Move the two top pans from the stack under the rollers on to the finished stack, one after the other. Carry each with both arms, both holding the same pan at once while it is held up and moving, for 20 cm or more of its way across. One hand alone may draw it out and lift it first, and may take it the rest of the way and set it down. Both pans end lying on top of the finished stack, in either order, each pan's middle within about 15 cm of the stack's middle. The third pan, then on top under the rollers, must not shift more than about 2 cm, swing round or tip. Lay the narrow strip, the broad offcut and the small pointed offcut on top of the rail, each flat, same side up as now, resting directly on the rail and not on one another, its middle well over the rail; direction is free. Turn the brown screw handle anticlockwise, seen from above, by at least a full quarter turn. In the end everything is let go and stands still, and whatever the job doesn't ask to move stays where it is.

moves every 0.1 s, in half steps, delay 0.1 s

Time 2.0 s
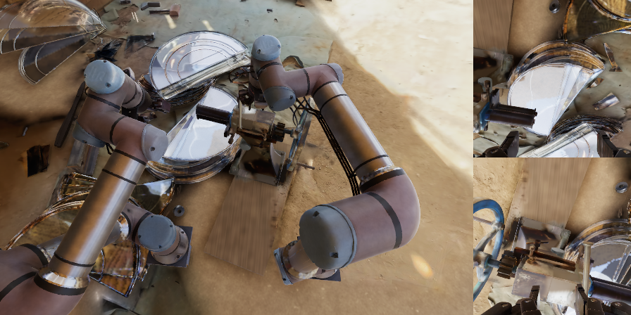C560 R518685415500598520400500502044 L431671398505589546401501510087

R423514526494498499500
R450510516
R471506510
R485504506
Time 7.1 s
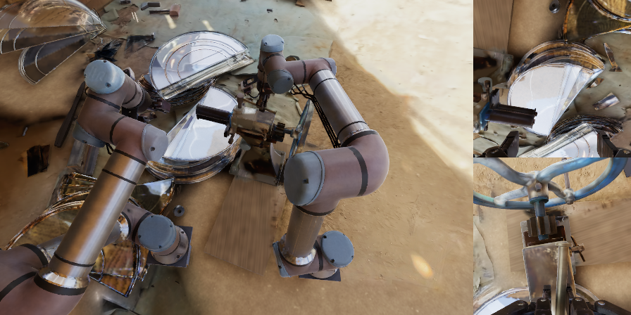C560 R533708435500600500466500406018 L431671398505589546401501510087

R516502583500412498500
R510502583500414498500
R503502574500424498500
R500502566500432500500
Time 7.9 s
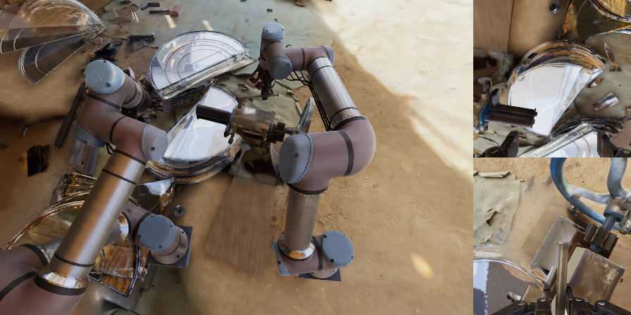C560 R535708451500600500522500403018 L431671398505589546401501510087

R499502508498492500500
R501502506
R500502504
hold
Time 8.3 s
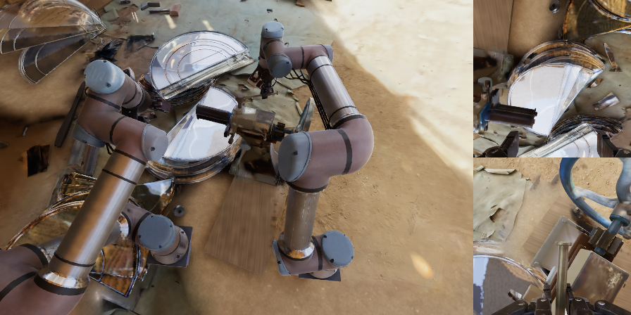C560 R535708452500600500526500403018 L431671398505589546401501510087

hold
hold
hold
hold
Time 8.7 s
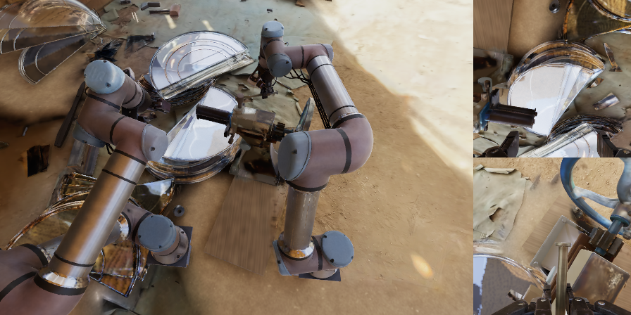C560 R535709452500600499526499403018 L431671398505589546401501510087

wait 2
R500500498502500500522 L495516509497500494460
R500500498502500500522 L490530517493502491460
R500486498502500500522 L477572539485504478460
R500470498500500500522 L463608559478506464490
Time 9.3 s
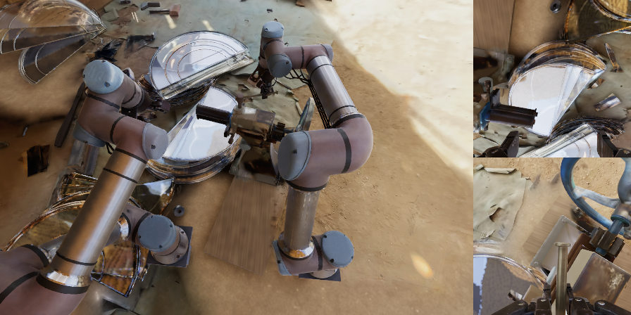C560 R535709452500600500526500403028 L430673399508589544401504510075

R500432498500500500512 L451642579470506453468
R498398498 L442664590467508446482
R483388476502494502487 L435676599465508442495
R468388454506488503487 L432682601464508438500
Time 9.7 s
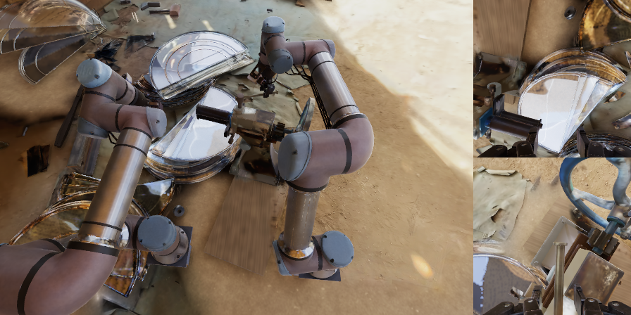C560 R535701452500600500526500403040 L425690408526591532404524512044

R441418411511476507487 L430684603462506438500
R416446377515466508490 L430684605462506436500
R399474347517456510495 L430686605462506436500
R386492329520452512500 L430686603462506436500
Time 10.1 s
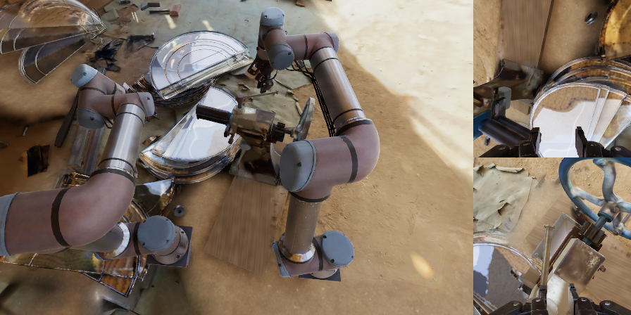C560 R527691441497600504536505407027 L417712421550585516413549508043

R381502319520450512500 L430688603462508436500
R378508313522448513500 L430688603462508436500
R382522323522452513500 L434686603462508438500
R387534333522454513500 L436686603462506438500
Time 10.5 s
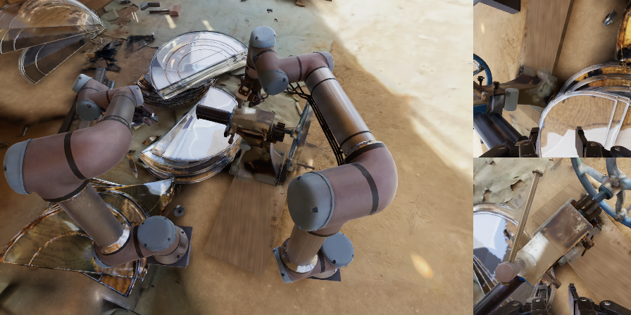C560 R513692420490599512554515417027 L409735433571571500429571501043

R398560357524462515500 L447682597464506440500
R407580378524470515500 L457680592467504442500
R423612411526480517500 L474676582469504443500
R434636436526490519500 L487672576473502447500
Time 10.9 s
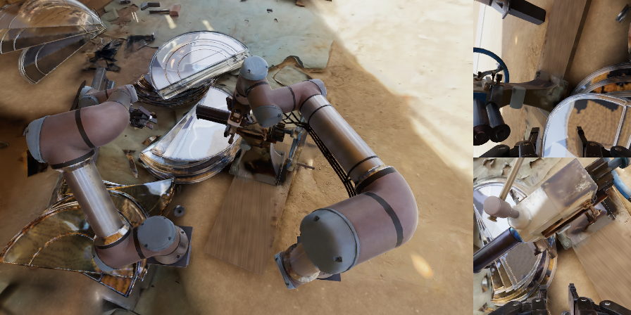C560 R500699403482596520564527428027 L403756445586550489449585491043

R447664464527500521500 L506664566476502449500
R458686485527506523500 L521660558480500452500
R464700502527512525500 L536652550483500456500
R469712514527514525500 L546648545485498458500
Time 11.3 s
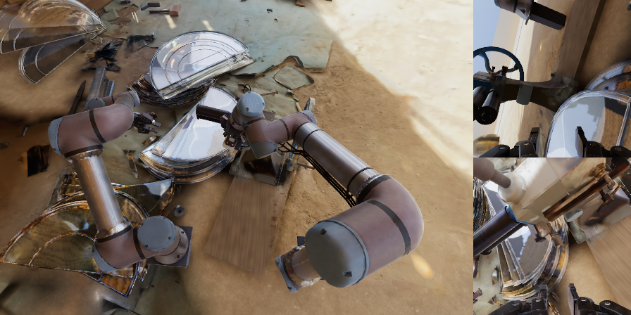C560 R494719400474591531561540432027 L403776453594530484468593483043

R471710524527516523500 L549632538485498463500
R470708534527516523500 L546616533488498467500
R465700547525516519500 L537590524491498475500
R463692559522516517500 L528568519494498481500
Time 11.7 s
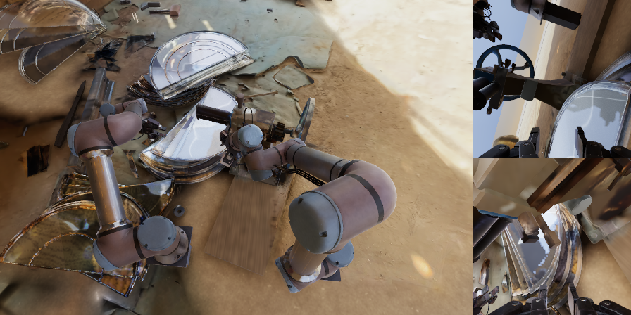C560 R490745404467584543552554434027 L409791458598514484482596477043

R460682571520516516500 L520544512496500486500
R457672580518516514500 L513528506497500492500
R459652580516514512500 L506516503
R461632575513512510500 L504508501
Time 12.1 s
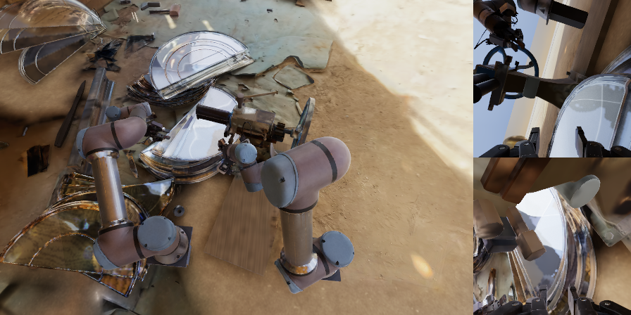C560 R485766413465578552544562435027 L411796459598509484487596476043

R469602560511508507500 L502504500
R477578545509506505500
R486550530504504503500
R490530517
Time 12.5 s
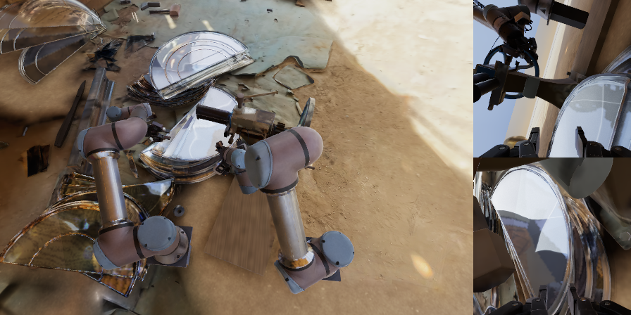C560 R482777420465575556539567437027 L411796459598509484487596476043

R495516511
R497510506
R499506504
R498504502
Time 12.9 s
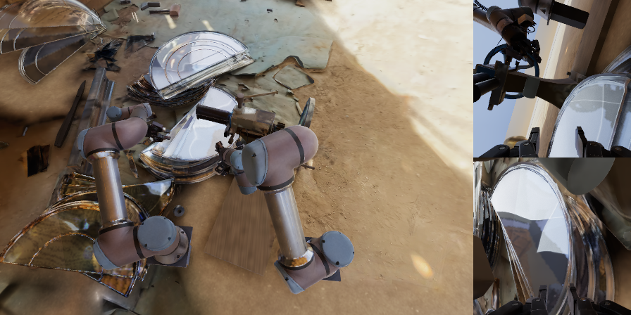C560 R481779421465574557539567437027 L411796459598509484487596475043

hold
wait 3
R498510502504500501500
R499522506506502503500
R496552517517504508500
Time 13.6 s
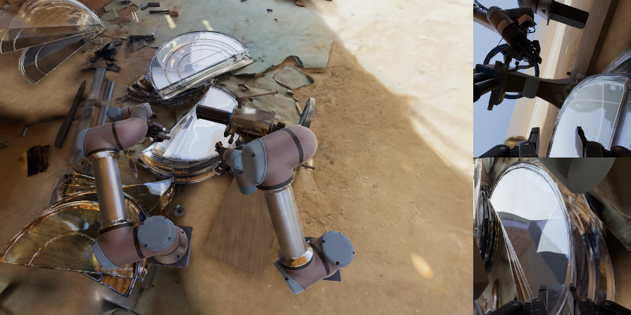C560 R481780421465574557538567437027 L411796459598509484487596475043

R493578527524506511500
R490604535532508516500
R489622542537510520500
R489632542539510521500
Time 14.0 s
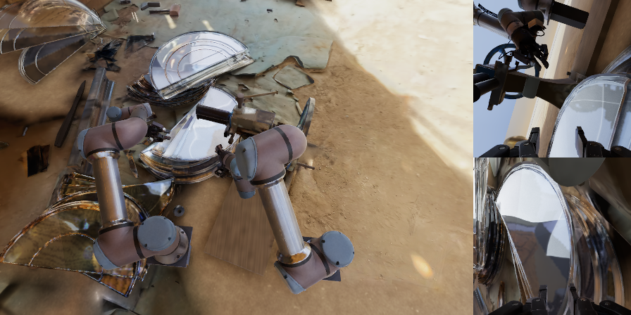C560 R480790425463566566533575443027 L411796459598509484487596475043

R491634541541510521500
R492622535537508520500
R494610531532508518500
R497584523526506513500
